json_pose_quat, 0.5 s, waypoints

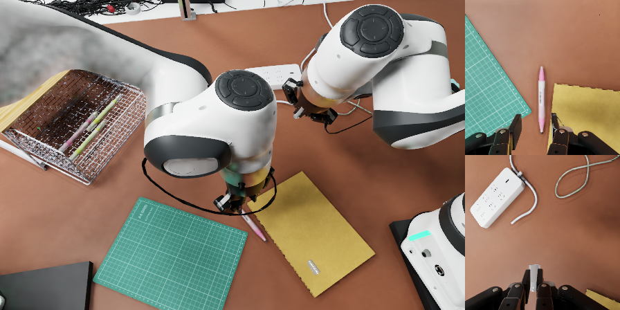R 303 -260 172, 42 0 -91, -66 -69 -30, 12. L 119 -101 108, 0 -2 -100, 53 -85 1, 40. Camera -133 -55 716, 53 -5 -85, -13 -99 -3
{"right": {"position": [0.303, -0.260, 0.172], "rotation": [0.084, -0.897, 0.387, -0.198], "gripper": 0.012}, "left": {"position": [0.119, -0.101, 0.108], "rotation": [0.008, 0.962, 0.273, -0.002], "gripper": 0.040}}

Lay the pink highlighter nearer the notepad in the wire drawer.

{"right": {"position": [0.303, -0.262, 0.173], "rotation": [0.083, -0.895, 0.390, -0.200], "gripper": 0.000}, "left": {"position": [0.118, -0.111, 0.090], "rotation": [-0.001, 0.960, 0.280, 0.000]}}
